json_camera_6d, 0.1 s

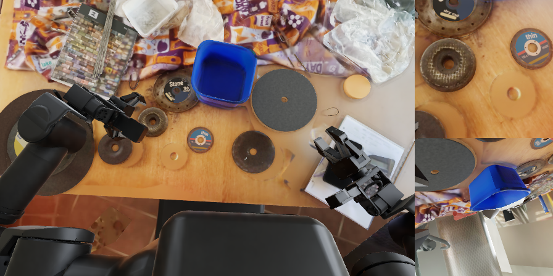R 331 -4 704, -53 -78 34, 17 -48 -86, 52. L -221 -56 772, 25 10 96, -52 85 5, 107. Camera 849, 0 -17 -99
{"right": {"position": [0.331, -0.004, 0.704], "rotation": [-0.831, 0.401, -0.385, 0.165, -0.483, -0.860], "gripper": 0.052}, "left": {"position": [-0.221, -0.056, 0.772], "rotation": [0.815, 0.518, -0.261, -0.525, 0.850, 0.048], "gripper": 0.107}}

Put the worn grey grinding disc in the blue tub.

{"right": {"position": [0.295, -0.023, 0.693], "rotation": [-0.733, 0.646, -0.215, -0.083, -0.398, -0.913], "gripper": 0.045}, "left": {"position": [-0.194, -0.048, 0.788], "rotation": [0.685, 0.701, -0.200, -0.716, 0.698, -0.005], "gripper": 0.107}}
